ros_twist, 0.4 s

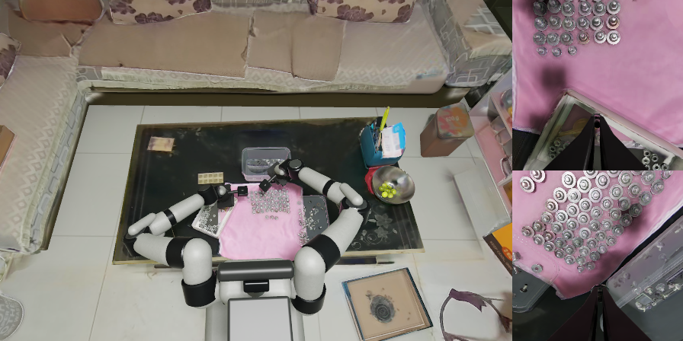R 483 -129 121, 5 1 -100, 77 64 5, 4. L 402 84 85, 3 -34 -94, -100 -6 -1, 4. Camera -140 14 1345, 49 -3 -87, -5 -100 1

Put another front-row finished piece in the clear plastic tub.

right_twist: {linear: {x: 0.112, y: 0.015, z: 0.014}, angular: {x: 0.02, y: -0.03, z: -0.34}}
right_gripper: {position: 0.000}
left_twist: {linear: {x: -0.014, y: 0.054, z: -0.004}, angular: {x: 0.00, y: 0.00, z: 0.00}}
left_gripper: {position: 0.000}
